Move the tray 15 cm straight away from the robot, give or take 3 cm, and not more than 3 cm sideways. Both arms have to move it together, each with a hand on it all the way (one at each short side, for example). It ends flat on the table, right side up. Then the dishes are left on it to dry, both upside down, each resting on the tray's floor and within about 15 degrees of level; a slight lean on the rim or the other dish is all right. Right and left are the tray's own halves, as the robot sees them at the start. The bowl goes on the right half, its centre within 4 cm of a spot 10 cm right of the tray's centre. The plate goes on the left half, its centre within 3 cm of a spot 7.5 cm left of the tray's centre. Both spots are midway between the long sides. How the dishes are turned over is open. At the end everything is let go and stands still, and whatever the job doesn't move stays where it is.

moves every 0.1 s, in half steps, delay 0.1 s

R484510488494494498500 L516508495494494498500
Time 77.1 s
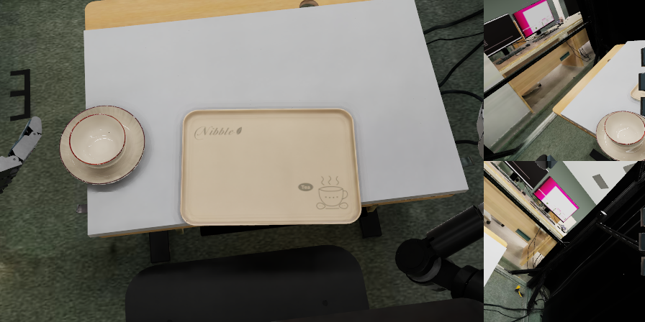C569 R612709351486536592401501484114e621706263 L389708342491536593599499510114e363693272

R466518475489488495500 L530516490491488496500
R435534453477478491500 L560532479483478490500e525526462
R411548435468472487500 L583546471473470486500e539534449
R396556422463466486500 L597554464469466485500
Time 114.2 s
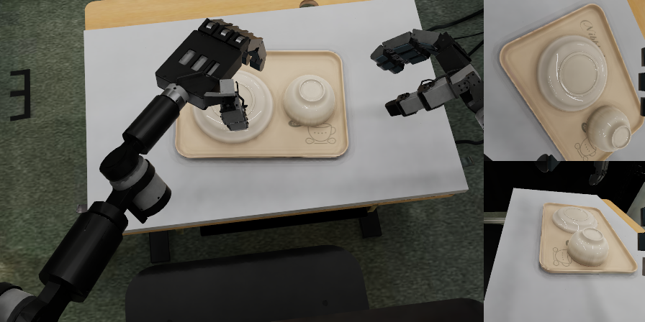C569 R572740374422555470485437424114e660693273 L499749373510597478490523597114e430698267

hold
hold
hold
hold
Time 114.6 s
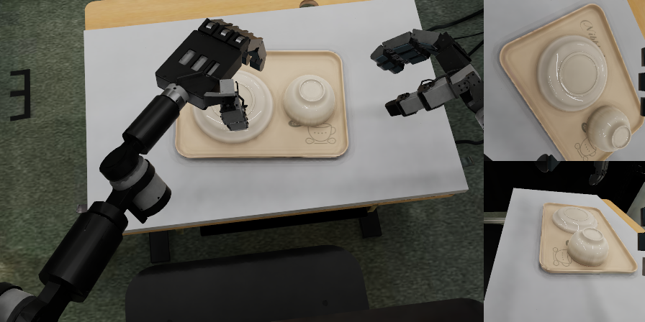C569 R572740374422555470485437424114e660693273 L499749373510597478490523597114e430698267

hold
hold
hold
hold
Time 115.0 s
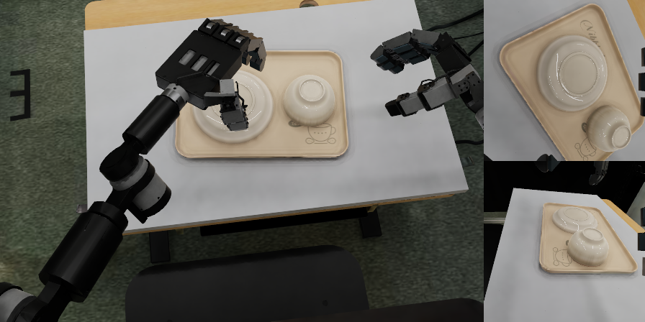C569 R572740374422555470485437424114e660693273 L499749373510597478490523597114e430698267

done
